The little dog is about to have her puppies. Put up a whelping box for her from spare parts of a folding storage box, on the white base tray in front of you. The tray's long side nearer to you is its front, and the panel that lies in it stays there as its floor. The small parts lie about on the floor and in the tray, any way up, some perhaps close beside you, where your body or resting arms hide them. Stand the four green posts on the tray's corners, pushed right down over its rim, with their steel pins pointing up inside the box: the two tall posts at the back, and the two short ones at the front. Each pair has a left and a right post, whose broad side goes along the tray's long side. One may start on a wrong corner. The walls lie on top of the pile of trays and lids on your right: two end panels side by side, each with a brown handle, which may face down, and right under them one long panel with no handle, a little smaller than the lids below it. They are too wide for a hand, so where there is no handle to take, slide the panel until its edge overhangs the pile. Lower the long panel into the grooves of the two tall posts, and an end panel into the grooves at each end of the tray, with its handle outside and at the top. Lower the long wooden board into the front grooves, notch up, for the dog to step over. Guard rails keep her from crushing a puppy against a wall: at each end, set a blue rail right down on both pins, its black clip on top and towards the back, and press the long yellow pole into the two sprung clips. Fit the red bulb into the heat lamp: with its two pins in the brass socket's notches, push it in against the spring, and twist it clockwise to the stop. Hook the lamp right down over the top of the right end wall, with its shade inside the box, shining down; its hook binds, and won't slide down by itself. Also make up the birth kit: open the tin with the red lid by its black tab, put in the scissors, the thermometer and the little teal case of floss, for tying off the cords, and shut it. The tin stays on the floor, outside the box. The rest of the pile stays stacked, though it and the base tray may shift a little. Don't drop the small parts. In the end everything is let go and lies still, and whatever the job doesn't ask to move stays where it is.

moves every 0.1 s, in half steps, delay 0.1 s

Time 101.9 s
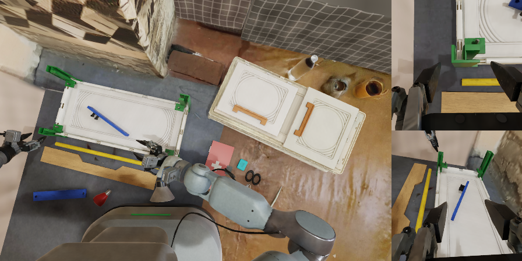C584 R437718258416541537527472592054e575650194 L318749270510587549598499480069e315609180

L503502498
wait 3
L513496487499516503522
L523490473499530503522
L524488467497534502515
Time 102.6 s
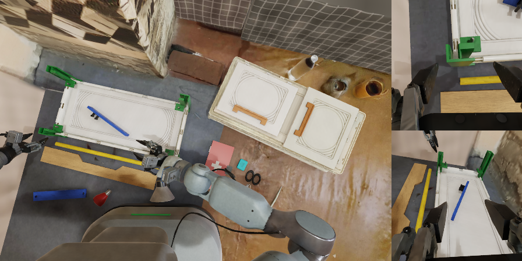C584 R437718258416541537527472592054e575650194 L321748269514587548596500472081e314608180

L522490468496536505500
L526492471498536504500
L526494471498534504500
L523496470498534504500
